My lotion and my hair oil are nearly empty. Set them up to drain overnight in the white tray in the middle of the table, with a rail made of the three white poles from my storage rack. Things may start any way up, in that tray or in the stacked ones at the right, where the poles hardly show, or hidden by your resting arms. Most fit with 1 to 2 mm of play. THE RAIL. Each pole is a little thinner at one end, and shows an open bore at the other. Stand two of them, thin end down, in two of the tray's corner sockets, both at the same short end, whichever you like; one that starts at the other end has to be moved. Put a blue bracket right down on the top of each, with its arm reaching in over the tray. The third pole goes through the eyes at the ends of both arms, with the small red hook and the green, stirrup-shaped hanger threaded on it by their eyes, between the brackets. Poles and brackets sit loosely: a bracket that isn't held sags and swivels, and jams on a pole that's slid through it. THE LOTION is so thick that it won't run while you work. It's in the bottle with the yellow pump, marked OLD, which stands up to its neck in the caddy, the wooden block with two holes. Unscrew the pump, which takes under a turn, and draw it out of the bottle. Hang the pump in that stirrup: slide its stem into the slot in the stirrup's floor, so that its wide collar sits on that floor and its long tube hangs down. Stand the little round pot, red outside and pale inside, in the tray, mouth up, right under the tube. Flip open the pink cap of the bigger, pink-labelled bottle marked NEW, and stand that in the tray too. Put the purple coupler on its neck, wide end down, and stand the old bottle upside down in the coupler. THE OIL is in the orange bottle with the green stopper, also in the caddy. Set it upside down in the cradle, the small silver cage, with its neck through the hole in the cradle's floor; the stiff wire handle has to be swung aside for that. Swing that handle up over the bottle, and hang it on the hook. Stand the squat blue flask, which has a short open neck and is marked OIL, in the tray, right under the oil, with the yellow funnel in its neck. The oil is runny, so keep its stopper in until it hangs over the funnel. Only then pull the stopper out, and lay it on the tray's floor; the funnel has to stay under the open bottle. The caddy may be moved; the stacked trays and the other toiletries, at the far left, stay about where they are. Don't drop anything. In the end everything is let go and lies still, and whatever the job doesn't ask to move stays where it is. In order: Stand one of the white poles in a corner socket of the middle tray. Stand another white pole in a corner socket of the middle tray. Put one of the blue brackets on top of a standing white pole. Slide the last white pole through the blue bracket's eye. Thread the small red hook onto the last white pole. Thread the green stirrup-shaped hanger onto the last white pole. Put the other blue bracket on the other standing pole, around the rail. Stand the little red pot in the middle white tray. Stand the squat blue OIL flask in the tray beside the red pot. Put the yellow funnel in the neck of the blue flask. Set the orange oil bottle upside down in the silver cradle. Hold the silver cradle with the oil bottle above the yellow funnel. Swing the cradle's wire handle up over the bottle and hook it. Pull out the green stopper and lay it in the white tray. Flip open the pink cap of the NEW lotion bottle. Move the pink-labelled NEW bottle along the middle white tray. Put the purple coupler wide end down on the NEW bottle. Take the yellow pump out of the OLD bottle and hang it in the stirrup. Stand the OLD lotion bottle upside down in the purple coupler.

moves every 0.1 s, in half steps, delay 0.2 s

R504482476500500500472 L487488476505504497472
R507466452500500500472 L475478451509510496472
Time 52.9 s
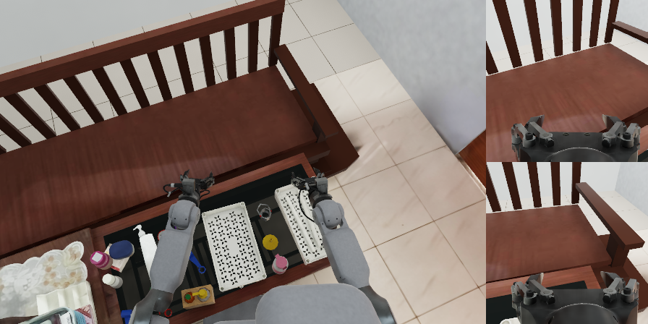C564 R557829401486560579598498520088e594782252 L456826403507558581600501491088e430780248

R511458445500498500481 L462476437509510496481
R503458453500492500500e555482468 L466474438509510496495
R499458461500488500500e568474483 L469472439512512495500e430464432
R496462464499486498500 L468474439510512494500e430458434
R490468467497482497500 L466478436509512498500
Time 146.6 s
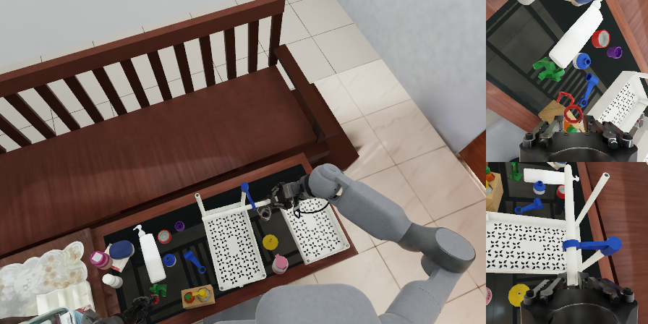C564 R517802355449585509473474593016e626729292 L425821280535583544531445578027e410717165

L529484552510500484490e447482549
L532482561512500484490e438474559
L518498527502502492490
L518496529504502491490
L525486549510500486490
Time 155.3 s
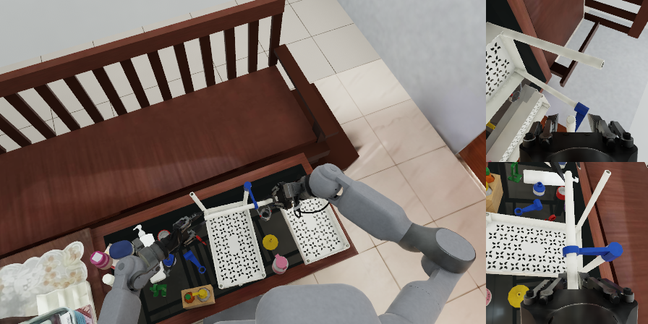C564 R517802356448585509473474593015e626729292 L465801346569526567487413547045e407762205

L483502496e479480503
L484502496e476478505
L493506496
L499506498
hold
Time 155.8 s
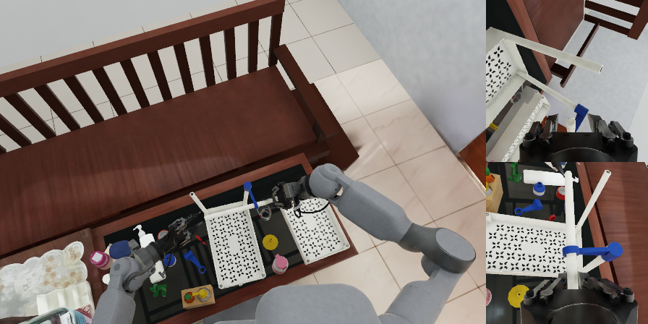C564 R517802356448585509473474593015e626729292 L461801345569526567488413547045e403758204

hold
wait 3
L471506493496498509486
L442510484489496518486
L429508481489496522490
L460502488495498513500e466452496
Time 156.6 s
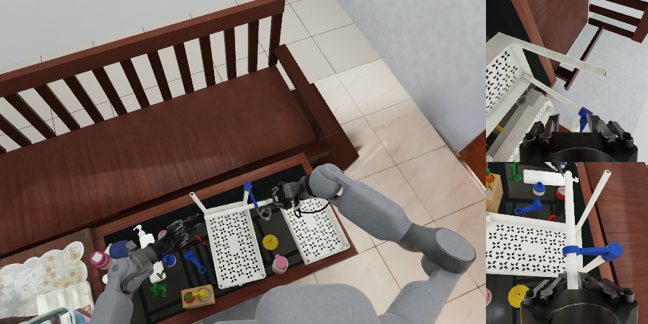C564 R517802356448585509473474593015e626729292 L455803344566534567492415551034e400754204

L460504488493498513500e466450498
L447510479489498518500
L433508480489496522500
L460504488493498513500
L460502488495498511500
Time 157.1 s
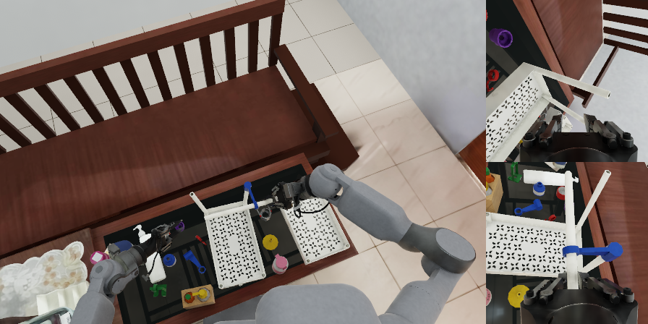C564 R517802356448585509473474593015e626729292 L440806339558549565503419559032e392742202

L445508482490496516500
L430508481489496522500e479450495
L461500491495498513500e486468497
L460504486493498513500
L445510481489496518500
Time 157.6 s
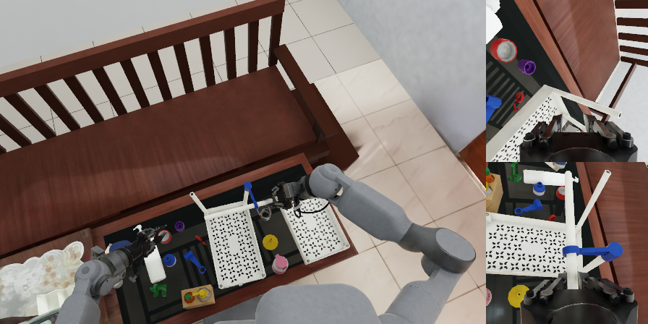C564 R517802356448585509473474593015e626729292 L428808336549560563512424564032e388733200

L430506483490494522500
L461502491495498513500
L461500493493498513500
L441504488489498520500
L438500491491498520500
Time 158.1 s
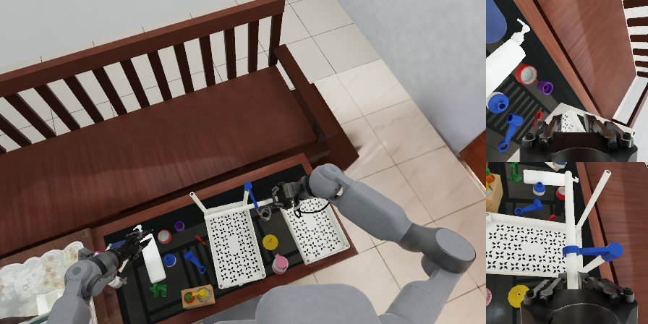C564 R517802356448585509473474593015e626729292 L416810332539571559519431570032e387728199

L436498493490498524500
L428498493487498528500
L451492500493500521500
L450490504492502523500
L438490501487502530500
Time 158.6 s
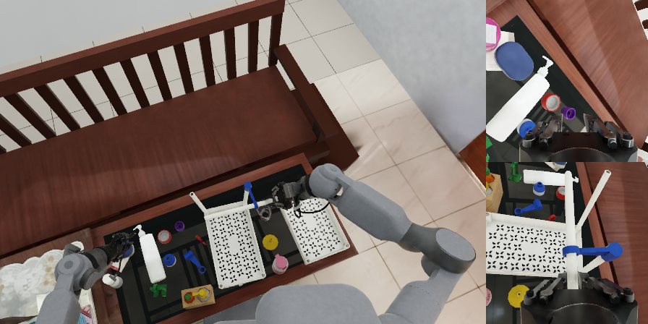C564 R517802356448585509473474593015e626729292 L399811330522583552530444577032e384723201

L435482513488502534500
L443484515488504534500
L464494520488508532500
L481500526489508530500
L509516531489510528500
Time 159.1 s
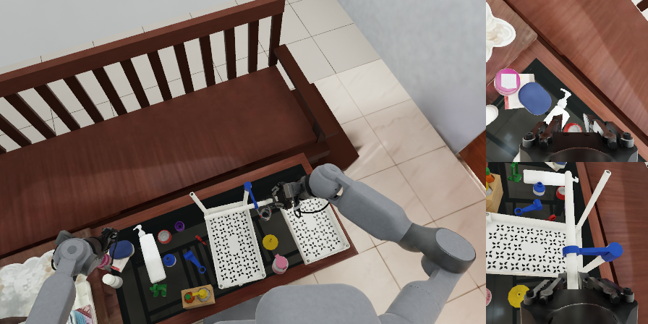C564 R517802356448585509473474593016e626729292 L383809332496591541547465581032e380711215

L532526539489512528500
L549536528489514522500
L555540519490514516500
L556544514491510510500e521484602
L563540513494510507500e518512578
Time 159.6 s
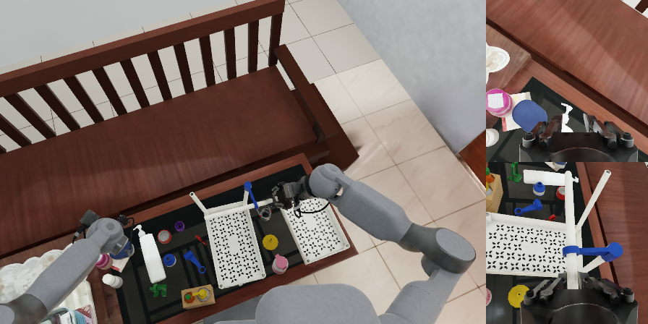C564 R517802356448585509473474593016e626729292 L389814341481591536558481580032e378690244

L563540511495508505500
L562540507495506505500
L563538505496506501500e513536546
L563540497e506548528
L563540495497502497500
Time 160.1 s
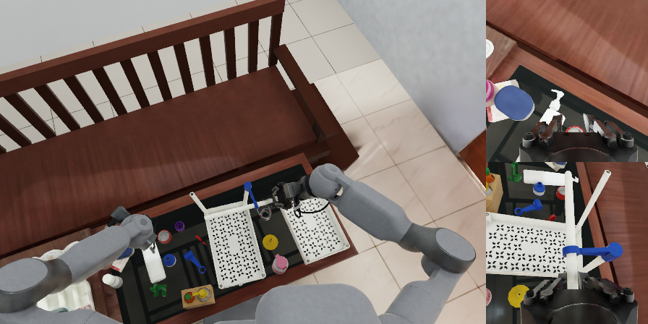C564 R517802356448585509473474593016e626729292 L404824344477592533564489576032e384689265

L565540493
L565538493499502498500e510546525
L564538489497502497500e506556516
L541524491
L540524497499502498500
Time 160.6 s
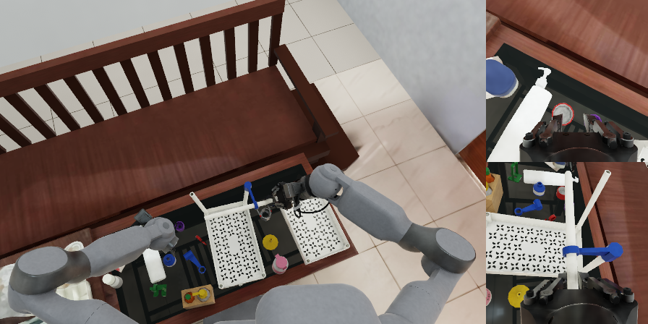C564 R517802356448585509473474593016e626729292 L421835342480593530565490575032e387700274

L550530496499502498500
L566538491497502495500e513556515
L538524495e499552494
L537526492499500498500
L548530495499500498500
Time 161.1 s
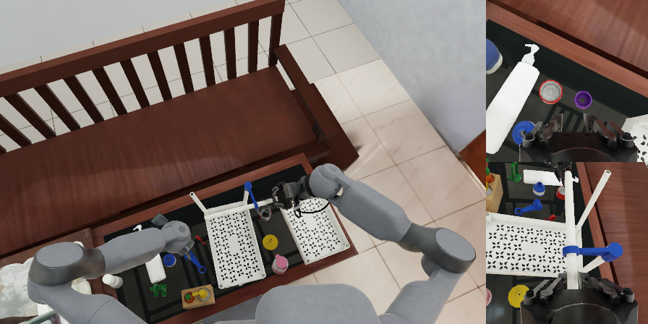C564 R517802356448585509473474593016e626729292 L432841341482594529566490574032e390709279

L562534492497502495500e519552515
L538522497e507546496
L530520495
L532520497
L532518497499502498500
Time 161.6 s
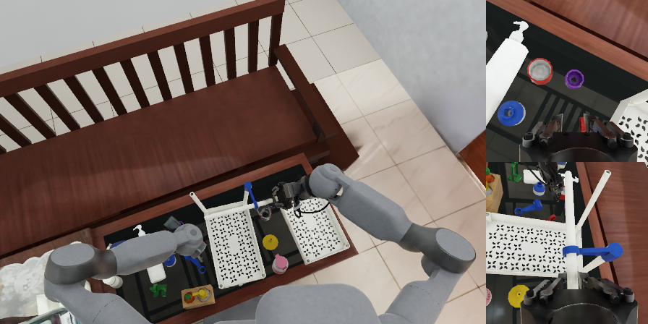C564 R517802356448585509473474593016e626729292 L443848339484595528566489574032e393720280

L521514497e504532491
L516510500e501534486
L515510496
L513508499
L512506501
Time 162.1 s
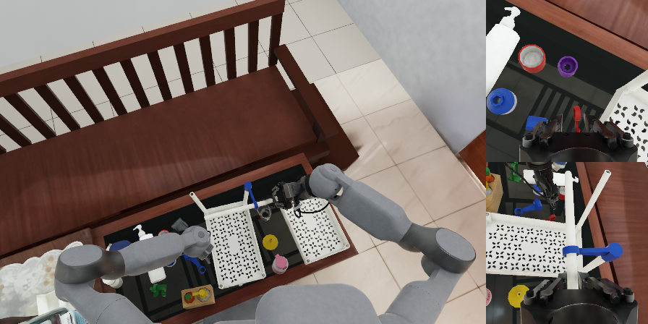C564 R517802356448585509473474593016e626729292 L449852338486595527567489574032e395726281

L512506501e502522492
L512506501500502500500e501524488
L509504498
hold
hold
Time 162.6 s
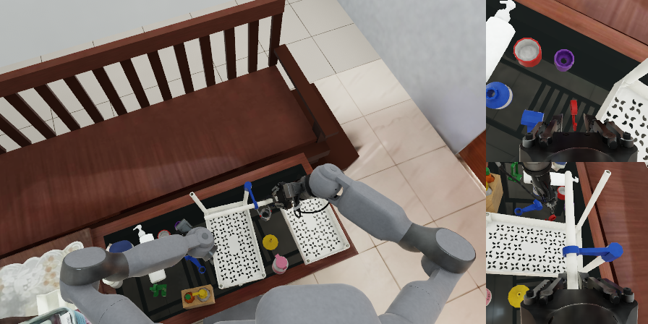C564 R517802356448585509473474593016e626729292 L452854338486595527567489573032e397730280

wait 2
L498520508
L495538511500498500500
L494536509
L496528507
L498524510e506524491
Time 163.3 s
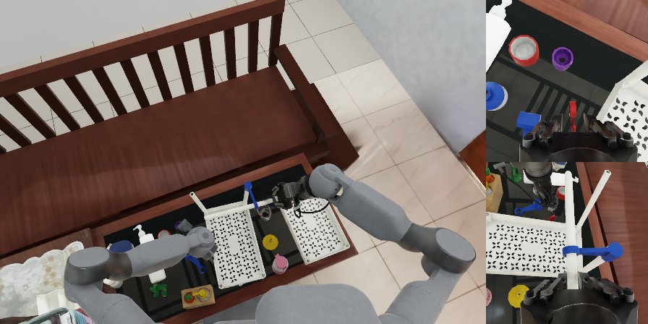C564 R517802356448585509473474593016e626729292 L452858339486595527567489574032e398732281

L498522508500498498500e505526489
L497520503
L499514504
L499514504
L499514506
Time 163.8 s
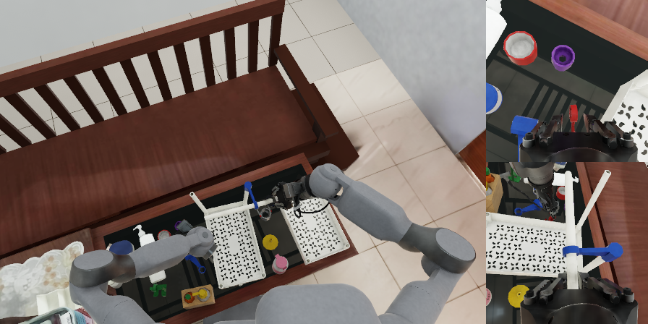C564 R517802356448585509473474593016e626729292 L451864341486595527566488574032e400737280

L499514504
L499510504
L500506502500500500468
L500502500500500500468
L502500500500500500481
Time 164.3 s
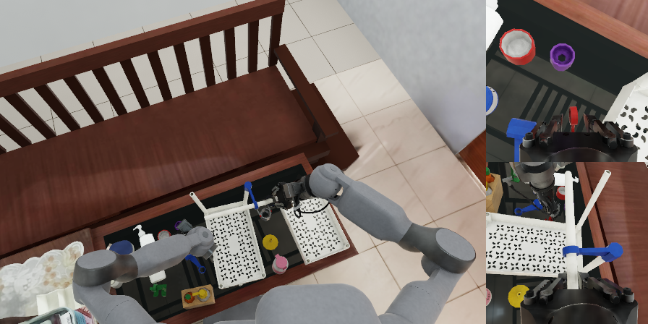C564 R517802356448585509473474593016e626729292 L450866342486595527566489574020e401738280

L502500500500500500492
L502500500500500500492
L502500500500500500492
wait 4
L499472498498502501492
L499444494497504503492
L504438491498514510492
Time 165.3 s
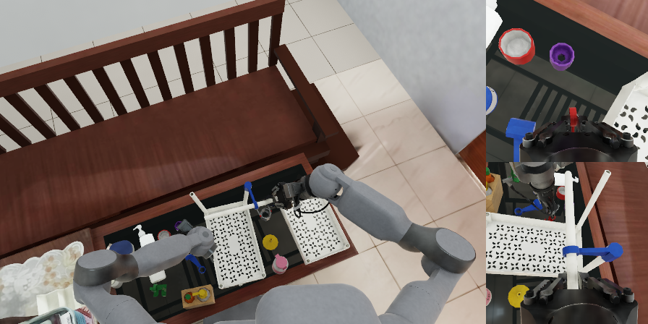C564 R517802356448585509473474593016e626729292 L450866342486595526566489574009e401738281

L505450479494524515492
L507460471490528516492
L507460473492530517492
L509460473491530518492e503484513
L508460469489530518492e505484514
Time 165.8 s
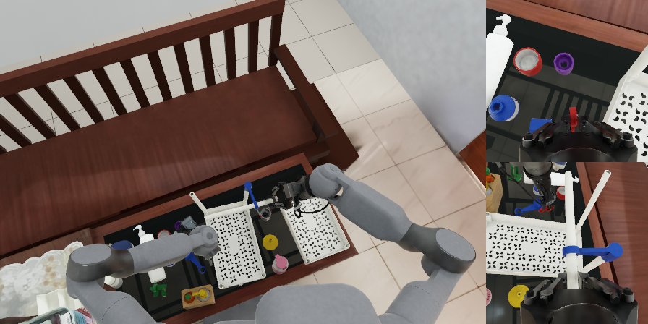C564 R517802356448585509473474593016e626729292 L450854337478595524578502563009e399731283

L509462471492530517492
L504462474491530518492
L506470475491530518492
L504472483491530518492
L499480485491530518492e526470537
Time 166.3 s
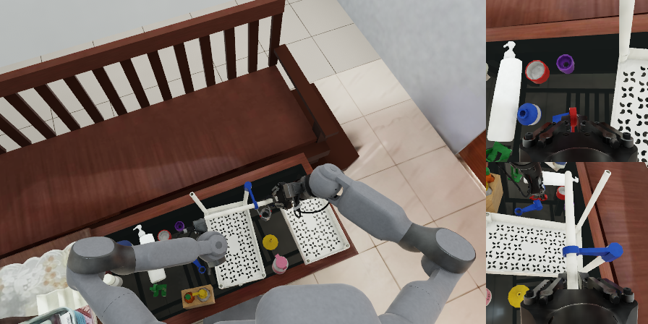C564 R517802356448585509473474593016e626729292 L450844329466591523590524537009e402726289

L498486493493530519492e529466542
L490494500493532519492
L488500505495532519492
L483512512495530519492
L483522521496530517492e541484537
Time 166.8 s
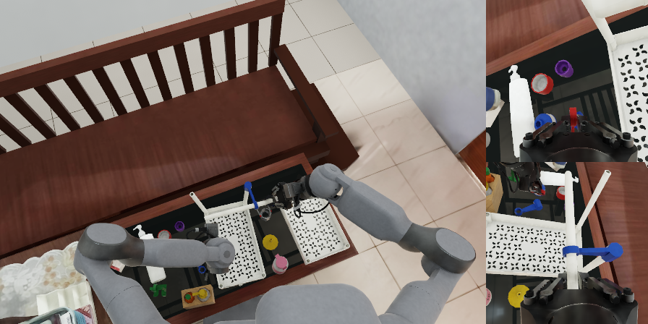C564 R517802356448585509473474593016e626729292 L449841327458587527591540513009e408721296

L473534535498528518492e546486538
L468542548499530520492
L474528531501518513492
L478530523500516510492
L481536528499520512492e529508515
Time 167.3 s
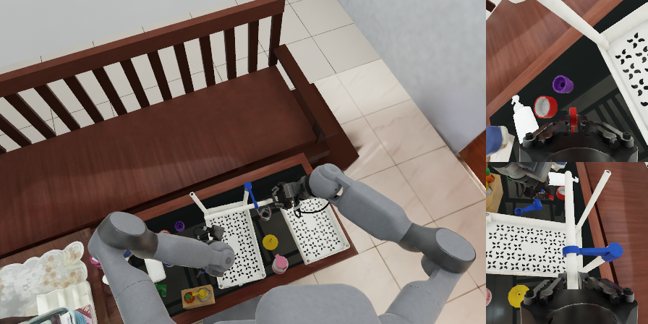C564 R517802356448585509473474593016e626729292 L443849335453580537583554488009e417720303

L477536527499518512492e533508518
L486520515498510508492
L487516513499508506492
L490518514499510506492
L487518511501510506492
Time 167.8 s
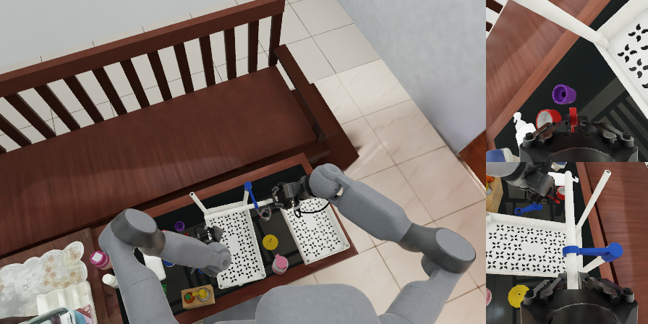C564 R517802356448585509473474593016e626729292 L440855341453577543577560478009e422722306

L491516510501508504492
L492514506499506504492
L494512509499506504492
L494512509499506504492
L494512507499506504492e515500508
